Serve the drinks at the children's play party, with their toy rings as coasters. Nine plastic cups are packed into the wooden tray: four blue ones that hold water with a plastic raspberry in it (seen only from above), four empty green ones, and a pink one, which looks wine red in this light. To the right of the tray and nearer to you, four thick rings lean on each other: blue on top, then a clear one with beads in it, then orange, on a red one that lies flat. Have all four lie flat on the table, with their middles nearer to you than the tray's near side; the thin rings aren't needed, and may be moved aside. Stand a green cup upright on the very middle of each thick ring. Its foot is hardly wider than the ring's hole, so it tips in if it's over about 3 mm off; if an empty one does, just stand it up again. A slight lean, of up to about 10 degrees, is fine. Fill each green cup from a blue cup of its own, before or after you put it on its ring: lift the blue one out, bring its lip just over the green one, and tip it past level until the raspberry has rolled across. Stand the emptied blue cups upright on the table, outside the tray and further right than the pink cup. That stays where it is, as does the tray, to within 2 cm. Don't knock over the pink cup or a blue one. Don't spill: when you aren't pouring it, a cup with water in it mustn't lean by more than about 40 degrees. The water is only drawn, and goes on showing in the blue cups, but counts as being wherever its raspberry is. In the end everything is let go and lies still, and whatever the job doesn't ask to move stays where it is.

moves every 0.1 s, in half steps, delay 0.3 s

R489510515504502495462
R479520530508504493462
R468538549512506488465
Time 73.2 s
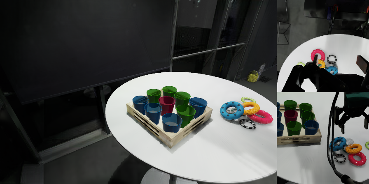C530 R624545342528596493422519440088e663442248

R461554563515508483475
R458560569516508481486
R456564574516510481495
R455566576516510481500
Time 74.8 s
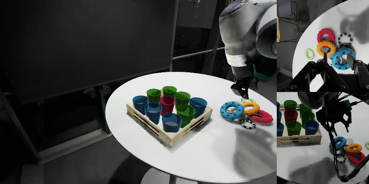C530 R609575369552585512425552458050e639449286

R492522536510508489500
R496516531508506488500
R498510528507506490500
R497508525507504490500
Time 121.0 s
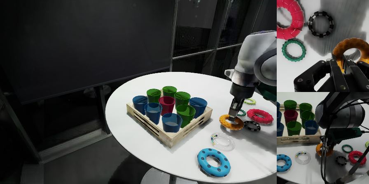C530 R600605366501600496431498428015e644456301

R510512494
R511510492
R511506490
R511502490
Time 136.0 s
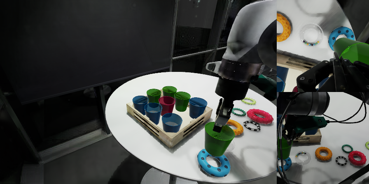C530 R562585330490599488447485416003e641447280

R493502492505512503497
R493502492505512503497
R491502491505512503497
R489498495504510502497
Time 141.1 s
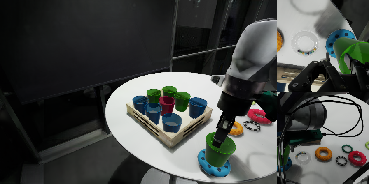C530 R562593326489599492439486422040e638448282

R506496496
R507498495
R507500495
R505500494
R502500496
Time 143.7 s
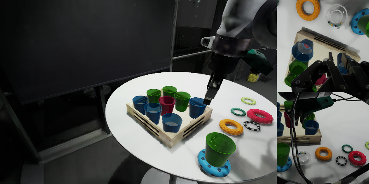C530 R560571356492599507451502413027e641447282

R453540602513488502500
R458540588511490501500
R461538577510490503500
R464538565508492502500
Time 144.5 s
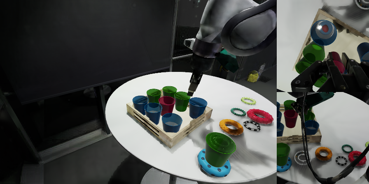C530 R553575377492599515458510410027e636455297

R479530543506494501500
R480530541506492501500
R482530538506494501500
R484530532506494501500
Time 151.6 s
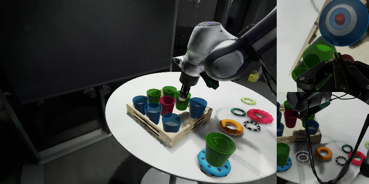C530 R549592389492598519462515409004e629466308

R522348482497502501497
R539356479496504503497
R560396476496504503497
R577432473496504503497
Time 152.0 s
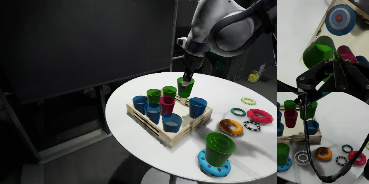C530 R550569388492598520462515409004e635458299

R586460468
R561482474
R559496473
R562504472499502506497
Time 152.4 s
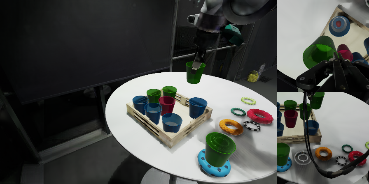C530 R561555386493598519460515409004e641451290

R573510473499502506497
R555506482501502507497
R558508486503502508497
R559512484503502508497
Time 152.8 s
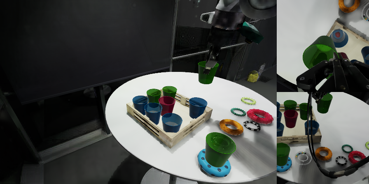C530 R572555381494598516460513409004e645447283

R570520484503502508497
R553514490505502507497
R555516491505504507497
R558520490505504507497
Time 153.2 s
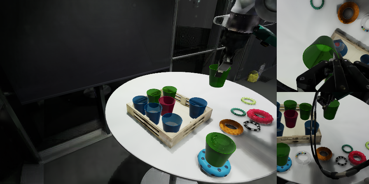C530 R583558378494599515459512409004e648445278

R566526487505504509497
R552518494505502507497
R554520495505502507497
R555522495505502507497
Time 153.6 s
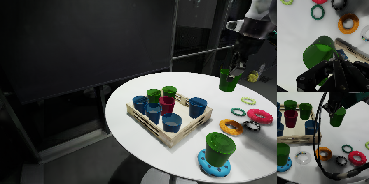C530 R593563375494599515458511410004e650444274

R563528493505504507497
R550520497504504506497
R552524498505504504497
R554528499506502505497
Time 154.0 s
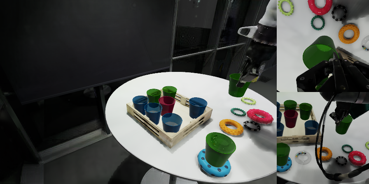C530 R603568372493599515457510410004e652443271

R562534496506502505497
R548526501505502507497
R551528500506504505497
R550528502506504505497
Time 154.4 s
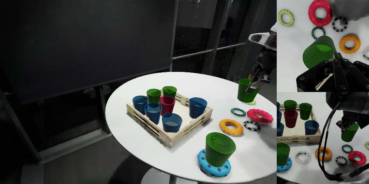C530 R613574369493599514457510410004e653443271

R552530503506504505497
R549528504506504505497
R540526508506502505497
R530524512507502503497
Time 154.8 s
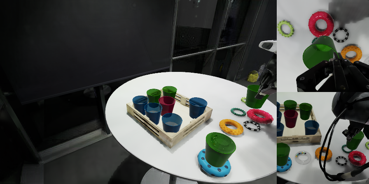C530 R622579367493599514456509411004e654443271

R522520515507502503497
R514520518505502503497
R511518519505502504497
R509518522505502504497
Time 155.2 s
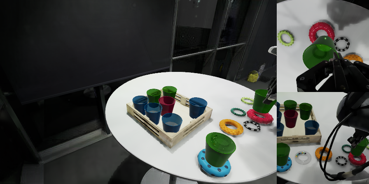C530 R628583364492599514455509411004e655443271

R511518523505502504497
R513518524505504503497
R510516525505504503497
R506512525505502503497
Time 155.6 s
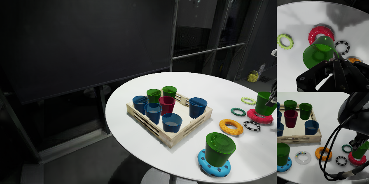C530 R630585363492599514455509411004e655443272

R501508525505502503497
R499506526505502503497
R499504526505502503497
R499504526505502503497
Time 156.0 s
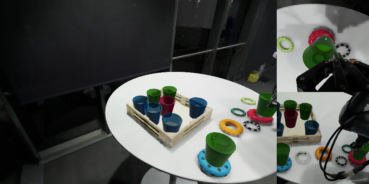C530 R632587363492599513455509411004e656443273

R499504521
R499504517
R498502514
R497500510
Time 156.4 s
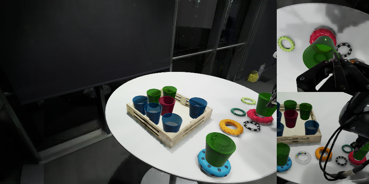C530 R632587365492598515454510412004e656443274

R497498505
hold
hold
hold
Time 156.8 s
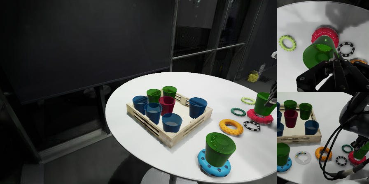C530 R632587367491598516454510412004e655444276

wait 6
R503504495
R504510495
R505512494
R504516495
R504518497
R504518500
R504516500
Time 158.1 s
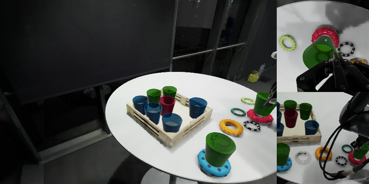C530 R632588366491598516454510412004e655444277

R504514502
R504514502
R504510502
R504510502
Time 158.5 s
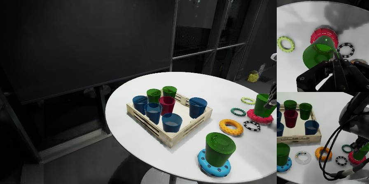C530 R632589366491598515454509412004e655444278

R504508502
R504508502
R504506502
R502506501
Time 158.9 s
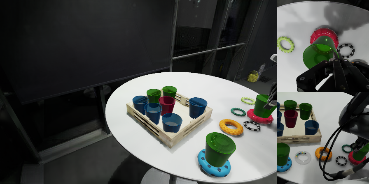C530 R632590366491598515454509412004e655444278

R503504499
R501504498
R501504498500500500537
R501504498500500500537
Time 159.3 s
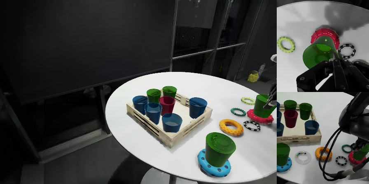C530 R632590366491598516454510412004e655445279

R501504498500500500536
R500502500500500500532
R499496502500500500522
R498494504502500501513
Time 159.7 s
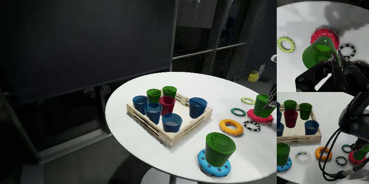C530 R632591366491598516454510412018e655445279

R498492504
R498492504
R497494501
R497494501
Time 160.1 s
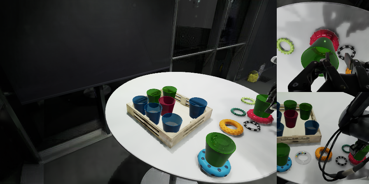C530 R633592366491598516454510412040e655445280

R497494501
R497494501
R498494499
R498496499
R499498497
R497498496
R498500495
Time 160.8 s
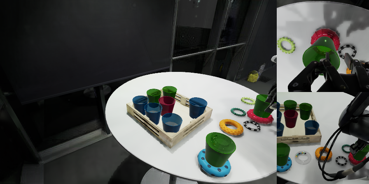C530 R633591367491598517454511412040e655445280

R498500495
R500500496
R500502496
R502502496
R502500496
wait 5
R503478493
R505456485
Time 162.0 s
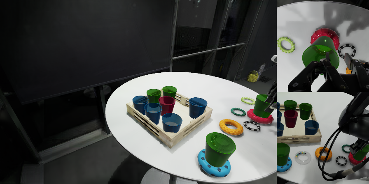C530 R632591366491598516454510412040e655444278

R492420480
R479390479
R452402493503502499487
R429424506503504499487
R414452519503504499490
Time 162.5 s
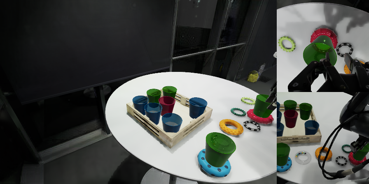C530 R632583365491598515455509411040e655443271

R432478523
R431492533
R427500541
R414504550
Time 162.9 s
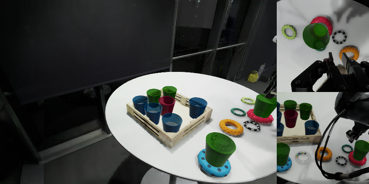C530 R621572364490598517455511412027e655442262

R425510546
R421514549498504499500
R418516552
R407516555
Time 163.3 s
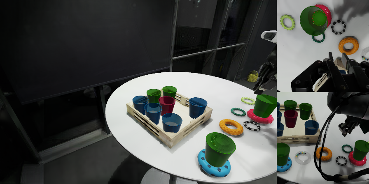C530 R611570367491598518454512412027e653442265

R419518548
R417520549
R415522552498506499500
R406522557498506499500
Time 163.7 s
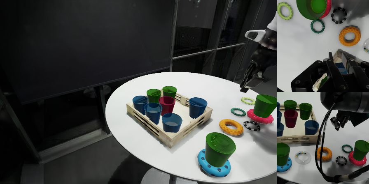C530 R601569372491598519454513412027e651443271

R421522549
R416524551
R414526554
R404526558
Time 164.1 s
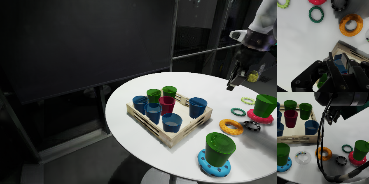C530 R590570377492598519453513412027e649445279

R420526551
R420530552
R418532556501506498500
R409532561501506498500
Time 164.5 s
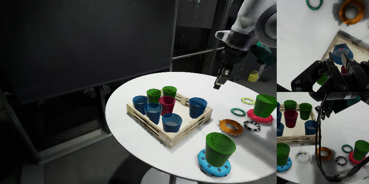C530 R579570381492598518453512412027e646448286

R424532552
R422536556
R421538560502504496500
R412538564502506496500
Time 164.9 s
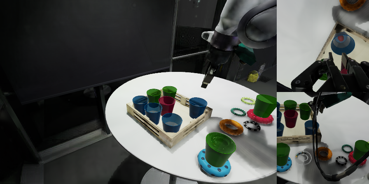C530 R568571386491598519453512413027e641452293

R425538555502506496500
R422540556502506496500
R423542559502504496500
R422542560502504496500
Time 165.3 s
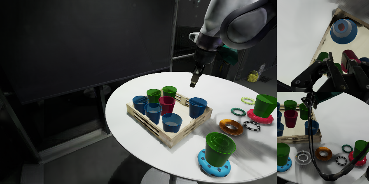C530 R557572390491598519452512413027e636457299

R428542559502504496500
R437544554502506496500
R447544550502506496500
R456544546504506495500
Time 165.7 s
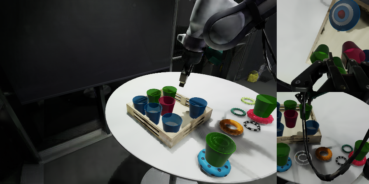C530 R547573395491598518452512413027e631463305

R465542541504504495500
R470540535504504495500
R474536532504504495500
R476536531504506495500
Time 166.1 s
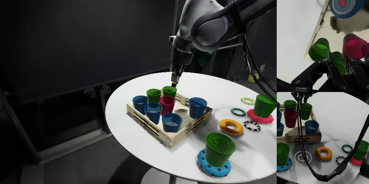C530 R541575399491598518452512413027e627468308

R476536531504506495500
R479536530503504495500
R483534525503504495500
R489534523504504495500
